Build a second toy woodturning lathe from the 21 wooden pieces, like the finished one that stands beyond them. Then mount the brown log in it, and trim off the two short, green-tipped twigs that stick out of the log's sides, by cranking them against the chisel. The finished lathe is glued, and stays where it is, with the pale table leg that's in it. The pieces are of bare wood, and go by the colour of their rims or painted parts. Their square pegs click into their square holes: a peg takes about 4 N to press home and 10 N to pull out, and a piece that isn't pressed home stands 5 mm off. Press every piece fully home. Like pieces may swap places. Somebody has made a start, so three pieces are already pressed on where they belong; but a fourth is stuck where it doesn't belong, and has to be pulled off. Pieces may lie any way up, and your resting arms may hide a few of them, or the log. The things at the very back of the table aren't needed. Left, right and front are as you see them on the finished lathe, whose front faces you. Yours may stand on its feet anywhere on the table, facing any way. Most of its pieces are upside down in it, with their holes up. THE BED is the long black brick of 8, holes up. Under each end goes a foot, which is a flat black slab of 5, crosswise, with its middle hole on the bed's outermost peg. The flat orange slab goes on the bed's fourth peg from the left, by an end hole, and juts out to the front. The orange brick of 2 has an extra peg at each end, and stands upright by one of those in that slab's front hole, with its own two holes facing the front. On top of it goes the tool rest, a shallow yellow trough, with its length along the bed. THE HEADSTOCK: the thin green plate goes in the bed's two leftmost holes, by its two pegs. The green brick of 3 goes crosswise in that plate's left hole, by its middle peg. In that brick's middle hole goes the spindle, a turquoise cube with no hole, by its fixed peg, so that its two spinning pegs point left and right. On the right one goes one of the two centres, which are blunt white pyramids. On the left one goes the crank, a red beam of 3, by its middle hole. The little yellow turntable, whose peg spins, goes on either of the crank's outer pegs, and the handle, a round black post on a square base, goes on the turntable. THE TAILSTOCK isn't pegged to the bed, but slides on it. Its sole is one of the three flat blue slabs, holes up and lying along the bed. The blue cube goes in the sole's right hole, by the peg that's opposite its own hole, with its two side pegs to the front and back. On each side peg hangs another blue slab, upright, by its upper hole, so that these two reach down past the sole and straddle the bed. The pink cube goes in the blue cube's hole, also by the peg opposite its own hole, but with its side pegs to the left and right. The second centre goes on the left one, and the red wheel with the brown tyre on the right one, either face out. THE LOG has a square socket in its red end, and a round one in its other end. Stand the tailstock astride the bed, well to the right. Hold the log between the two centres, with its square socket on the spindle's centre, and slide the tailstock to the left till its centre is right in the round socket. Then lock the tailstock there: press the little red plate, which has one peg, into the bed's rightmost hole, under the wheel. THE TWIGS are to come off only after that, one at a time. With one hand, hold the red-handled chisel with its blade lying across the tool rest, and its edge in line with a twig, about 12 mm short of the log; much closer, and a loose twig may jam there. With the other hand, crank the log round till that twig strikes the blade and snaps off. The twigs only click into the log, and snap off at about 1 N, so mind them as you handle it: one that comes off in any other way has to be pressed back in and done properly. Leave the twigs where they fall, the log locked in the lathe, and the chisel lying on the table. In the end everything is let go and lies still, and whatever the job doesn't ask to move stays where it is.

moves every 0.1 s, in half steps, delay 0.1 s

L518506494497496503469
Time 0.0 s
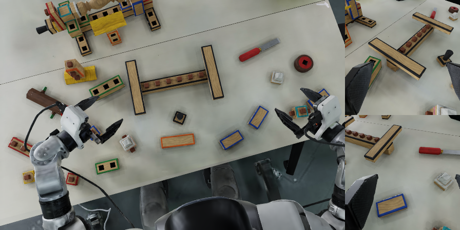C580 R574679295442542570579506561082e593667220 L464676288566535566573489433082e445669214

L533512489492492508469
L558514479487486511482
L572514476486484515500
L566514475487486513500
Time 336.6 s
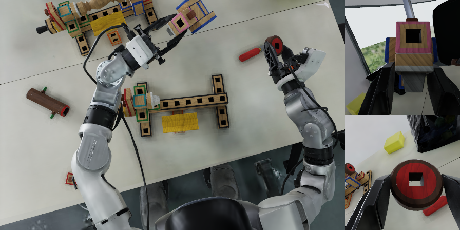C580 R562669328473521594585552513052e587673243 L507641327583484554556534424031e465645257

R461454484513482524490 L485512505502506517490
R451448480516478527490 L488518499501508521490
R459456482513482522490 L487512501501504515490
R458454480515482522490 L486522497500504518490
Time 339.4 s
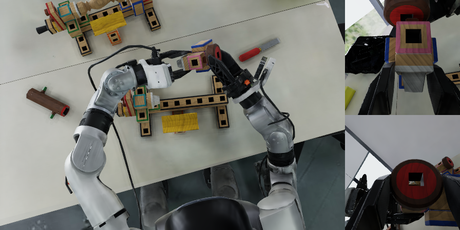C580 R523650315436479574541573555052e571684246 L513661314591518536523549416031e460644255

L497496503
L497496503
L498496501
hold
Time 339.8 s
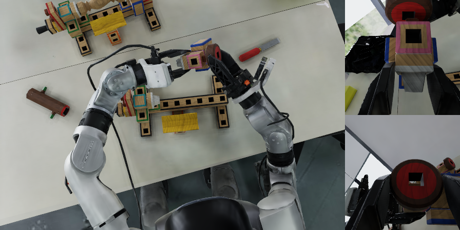C580 R523650314436478574540573556052e571684246 L513661315591518537524550417031e460644255

hold
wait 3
R500502500
R500504500
R498506500498498500490
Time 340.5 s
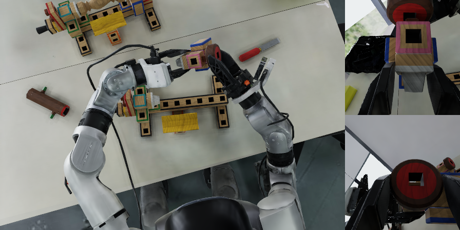C580 R523650314436479574540573556052e571684245 L513661314591518537524549417031e460644255

R498506500
R496504501
R496506501
R494506501
R494504501
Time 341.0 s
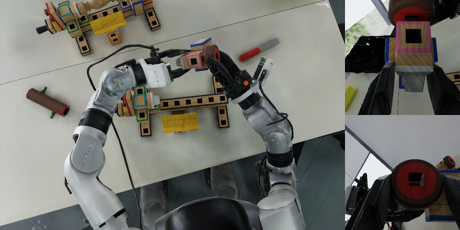C580 R523651314436479574540573555052e571684245 L513661314591518537524550417031e460644255

R496504501
R496504501
R498502501
hold
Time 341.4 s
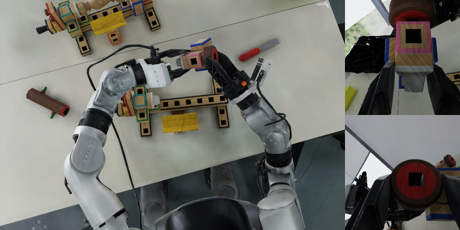C580 R522652314436479574540573555052e570684245 L513661314591518537524550417031e460644255

hold
hold
R496502501500498500490
R492504500
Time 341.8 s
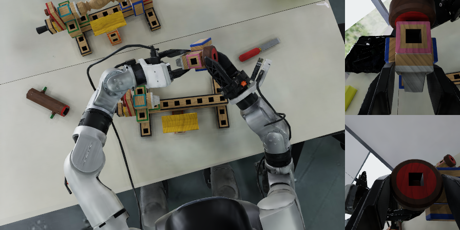C580 R522652314435479573539573555052e570685245 L513661315591518537524549417031e460644255

R490506500499498498490
R488506499
R486508499
R486510499499496498490
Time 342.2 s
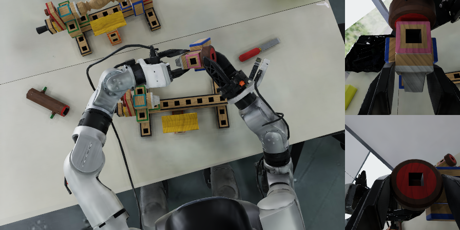C580 R521652314436479574540573555052e569685245 L512661315591518538525549417031e460644255

R484512496499494498490
R482512496497494497490 L504500499
R484512496497496495490 L504500499
R486510497497496497490 L504498499
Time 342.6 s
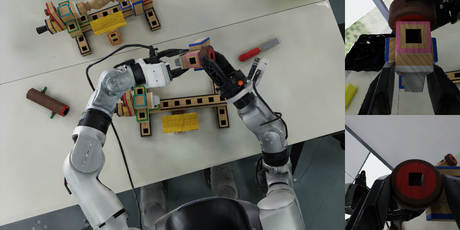C580 R520652315436479574539573556052e569685245 L512661315591518538525549417031e460644255

R489508495 L505498497
R489508495 L505498497
R489508495 L504498499
R489508495
R493506496
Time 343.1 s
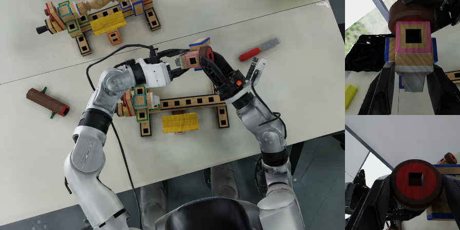C580 R520653315435480573539573555052e569685245 L512661315591518538525549417031e460644255

R495504497
R495504497
R500500498
R504498499
R504498499
R507498498
R511496498
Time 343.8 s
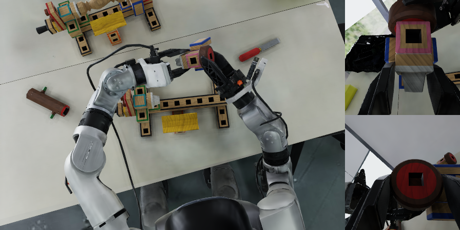C580 R520653315435480573540573555052e569684246 L513661315591518538525549417031e460644255

R511494498
R508496500
R504496499 L496500501
R504496501 L496500501
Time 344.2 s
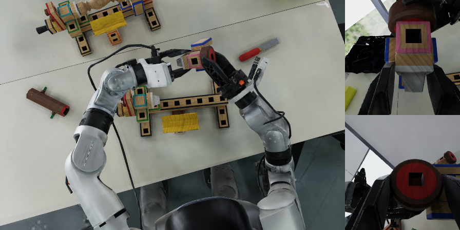C580 R521653314434481572540573555052e570684246 L513661315591518537524549416031e461644256

R504496501 L496500501
R504496501 L496500501
R504498501
R504498501
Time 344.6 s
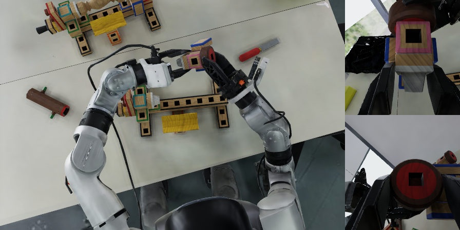C580 R520653314433481572539573555052e570684246 L513661315591517537524549416031e460644256

R504498501
R504498501
hold
L496502501
L498502501
hold
L498502501
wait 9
R500500500
R498502500 L500500500
R498502501500500500520
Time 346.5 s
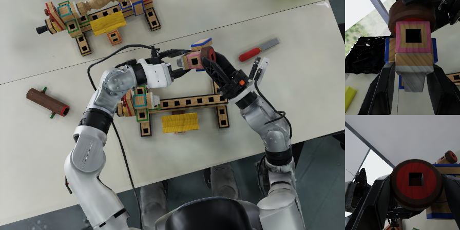C580 R521652314433481572539573555052e570684246 L513661314591517537524550417031e460644255

R498500501500500500520
R496502499500500500516
R493504496 L510502494
R493502496 L510502494
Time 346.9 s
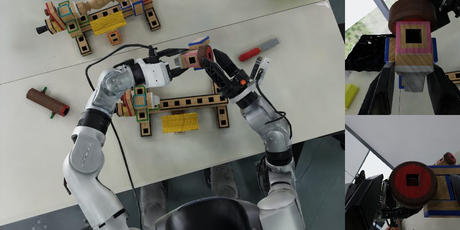C580 R521652315435481573540574555070e570684246 L512660315591518538526550417031e460644255

R491500496 L507500496
R493500496 L505500497
R509504480 L505486495498502501490
R527504463 L504472493495500505490
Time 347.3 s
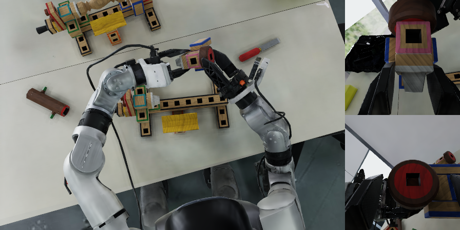C580 R521653314434482573540574555070e571684244 L513660314591518537524550417031e459641255

R533506458512500493500 L498458489487494511490
R528504461522502485500 L492452490482490514490
R519506472531506474500 L493462486477488517490
R515504479534510471500 L495476485475488519490
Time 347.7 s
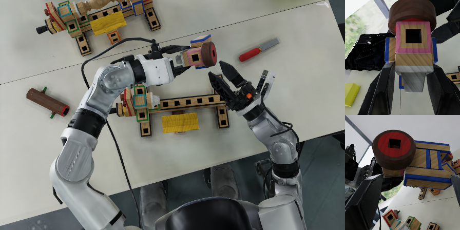C580 R526656306432480571545565561071e575685237 L512651312588529539522546414031e457632252

R510504484536510472500 L491484486475488519490
R506506485536510472500 L489486487475486517490
R504508484534508471500 L487490487475486517490
R504508484534508471500 L487492487475486519490
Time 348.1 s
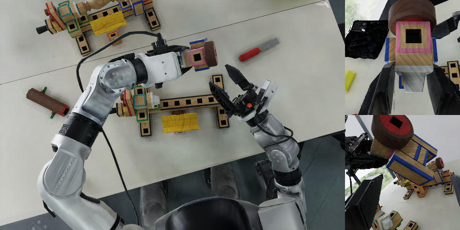C580 R527657304432477570558542570071e576684232 L511646310581544540523538411031e457622248

R503508486534508471500 L486496488475486519490
R503508488534508471500 L484498488477486519490
R501508488531508473500 L484502488477486519490
R502512490531510473500 L487504487477488519490
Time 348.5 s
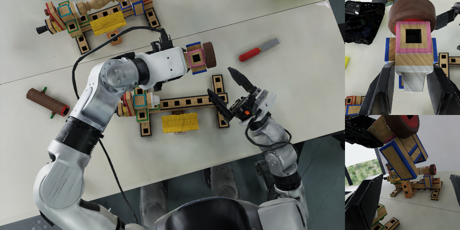C580 R527658301431475568566517573071e577684229 L510644307572558539525530408031e459616246

R502512490531510473500 L484506488475486519490
R500512490531510473500 L482506489477486519490
R500512490532508471500 L482508489477484519490
R500512490532508471500 L482510489479484520490
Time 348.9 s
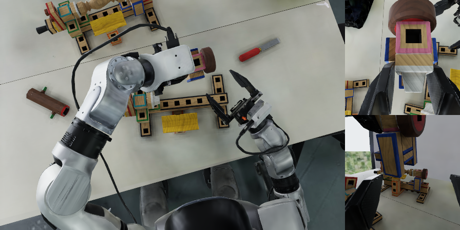C580 R527659300430473566571491570071e577684227 L509645304562571534527521406031e463611245

R498512489534510469500 L480512491479484520490
R498512489534510469500 L478514491479484520490
R496512489534508469500 L478518491479484520490
R498512489532508471500 L478518491479484520490
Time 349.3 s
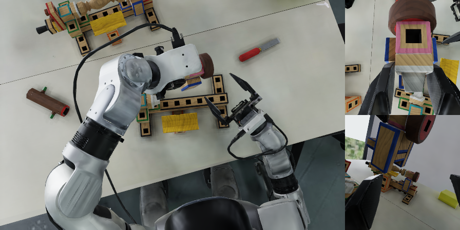C580 R527660298429472565570467563071e577684226 L508646301552581529530514406031e468609245

R496514491532508471500 L477522492481484518490
R496514491532510469500 L477524494483484519490
R496514491532510469500 L477530492483484519490
R496510491534508469500 L479532493483486519490
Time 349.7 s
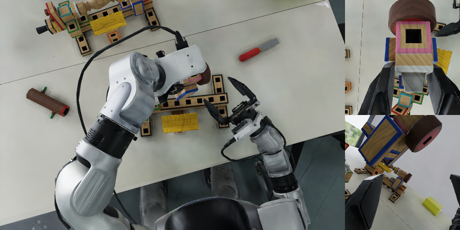C580 R526662297427473562564440549071e577684226 L506651298540589521535507407031e472607246

R496512493532508471500 L479540495486486517490
R495510495529508474500 L478544497488486516490
R497506497521506480500 L480540499489488510490
R496504499524508479500 L484526500492492506490
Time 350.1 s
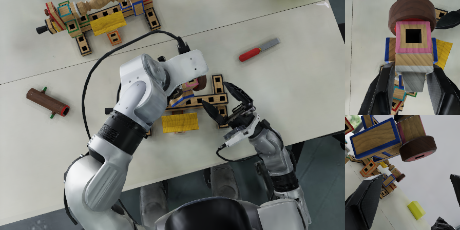C580 R525663296425474560555425536071e577684226 L505656297531593516538503408031e475608248

R494504501528508476500 L487512503497494503490
R488504505523508481500 L489506504500494502490
R487502509513504489500 L489506504
R487500509506504493500 L489504504
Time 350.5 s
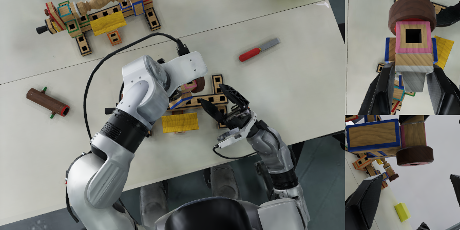C580 R523663296424474559546414522071e576684228 L505658297530594515539502408031e475608248

R487500509503502495500 L489502504
R487500509 L489502504
R488498507503500497500 L491502504
R487502509503502497500 L495500503
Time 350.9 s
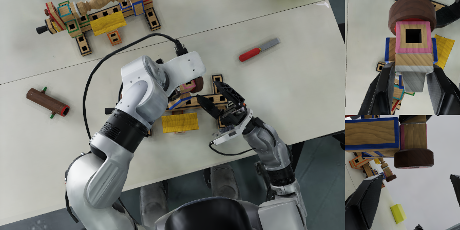C580 R520662298423475559543412518071e575685230 L504659297529594515541502409031e475608248

R492504506
R497504503
hold
hold
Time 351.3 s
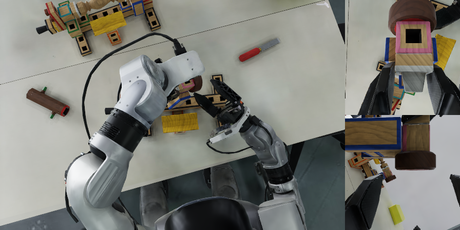C580 R519663299423475559541411517071e574685232 L503659297529594515541502409031e475608249

hold
R491496510
R483492519500500500500
R484494517
R487500513
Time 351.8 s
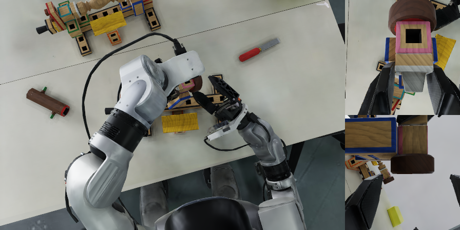C580 R517661301423474559542411516071e573686234 L503659297529594515541502409031e475608249

R485502513
R487500509
R489502510
R489500510
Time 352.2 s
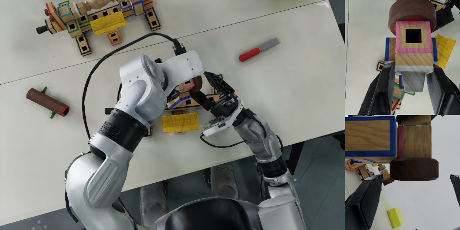C580 R515661302423475559542411516071e571686237 L503659297529594515541502409031e475608249

R487498509
R487500509
R487500509
R490500508
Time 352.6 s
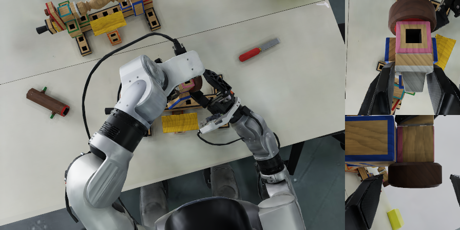C580 R513660304423475559542411516071e570686239 L503659297529594515542502409031e475608249

R492500506
R495500503499500498460
R498502501498500500460
R498500500500500500460
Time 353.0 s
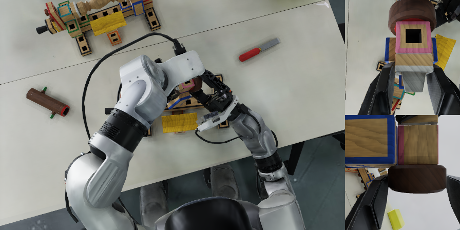C580 R512660305423476559541411517051e569686240 L503659297529594515542502409031e475608249

R498498500500500500460
R498500500500500500460
R498498500500500500460
hold
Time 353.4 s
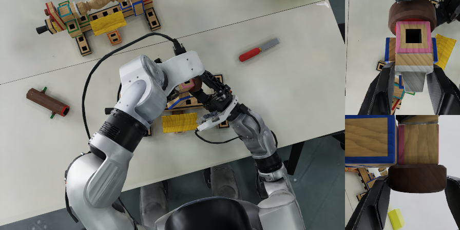C580 R512660305423476559541411517051e569686239 L503659297529594515542502409031e475609249

hold
hold
hold
L500500500500500500520
L500500500500500500520
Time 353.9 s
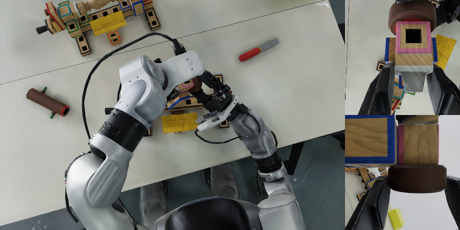C580 R512660305423476560541411517051e569686240 L503659297529594516542502409032e475608249

L500500500500500500516
R502496500
hold
hold
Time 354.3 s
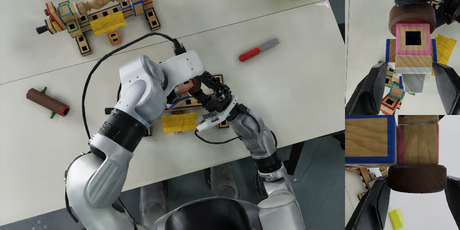C580 R511660305423477559541410517051e569686239 L503659297529594516542502409050e475608248

hold
R513500499503504497490 L485486492
R523502499504506493490 L469470484
R537504499507512487490 L445476497502490500500
R544506496508514483490 L428490516503480503500
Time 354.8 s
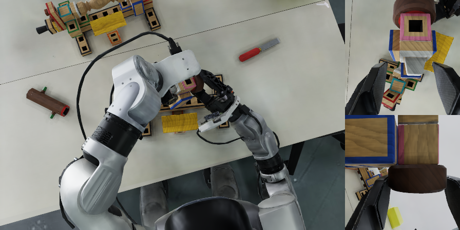C580 R514660305424477561539409515051e571686238 L500655296531594517543502410050e473607246

R538504497508512485490 L438498520503478503500
R542502498510514486490 L434506525506470501500
R550502498511516482490 L428512526508462500500
R559504496511518478490 L424518527508456500500
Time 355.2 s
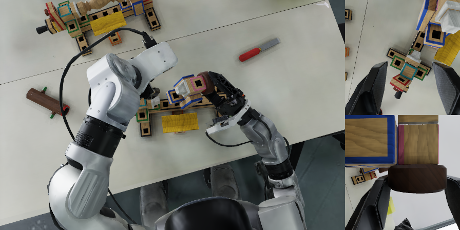C580 R522661304427481566530405507051e576684234 L487654301526593527558507419050e468608245

R559502496513518479490 L429520522508456500500
R556506497513518480490 L434522519508456500500
R556510497513518480490 L437522516509454498500
R559516496513520479490 L442524511507456498500
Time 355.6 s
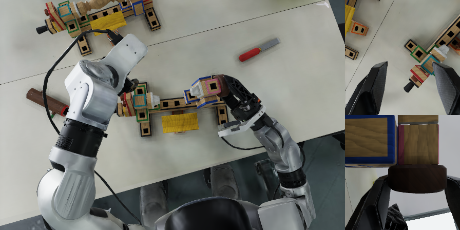C580 R531662303432484572519402497051e580682228 L474657305517590539578512439050e463610244

R561520496514520477490 L446524510507458498500
R561534496512518476490 L449526508507458498500
R560548498511518478490 L449526508509456498500e465534500
R545564501506514485490 L449524506509456498500e462538497
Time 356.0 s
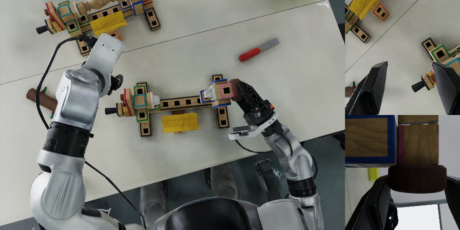C580 R541667301438486577507401488051e583680223 L464661307506588547592514463050e458613243

R528570503502510490490 L453520505511458498500
R514550501499504494490 L462514505513460497500
R508532500 L460520503511460496500
R506514499 L465516502511462496500
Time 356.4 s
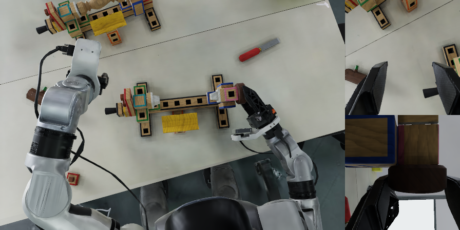C580 R543674301439486578503401485051e582680220 L453668307491586550598515491050e452623243

R508512500 L467500509517462498500
R506510499 L465496508519462498500
R506510499 L465492508521462497500
R506508501 L462492505521462499500
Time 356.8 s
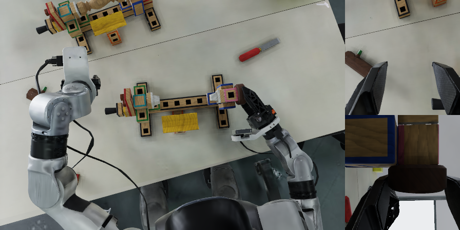C580 R544675301439487579502401486051e582680220 L445673307478583551597515518050e448639244

R504506501 L458500502521460499500
L460504503520460501500
L459508500520460501500
L461512499518460500500
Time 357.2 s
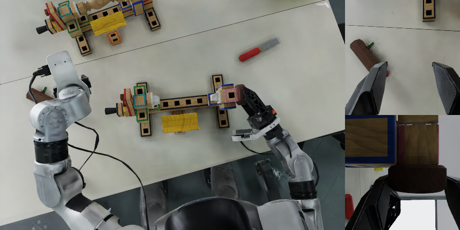C580 R544676301440488579502401486051e582680220 L437677306464579550589512544050e447649242

L462516497518460500500e506550493
L459518492518458502500e512554495
L455518491518458502500
L448512485519456505500
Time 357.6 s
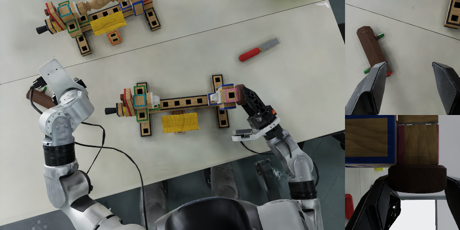C580 R544676301440488579502401486051e582680220 L431684304454577545577509564050e448656241

L452520484518458502500
L456526479516460502500
L460524480516464504500
L467518482513474505500e509530488
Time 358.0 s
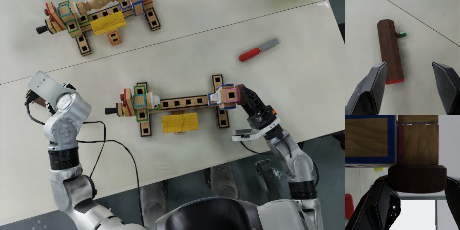C580 R544676301440488579502401486051e582680220 L421691299442574535555503584050e449662238

L478514489511484505500e508524492
L483512494507490504500
L484510498507494504500
L490512498505496503500
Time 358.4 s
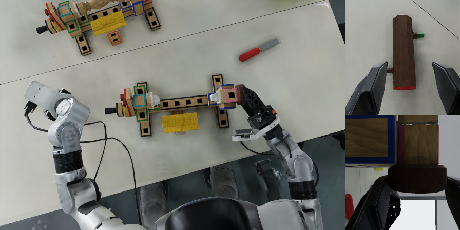C580 R544676301440488579502401486051e582680220 L417695296438572531546501589050e450666236

L492510498505498503500
L496506501
L494504501503498503500
L496506501
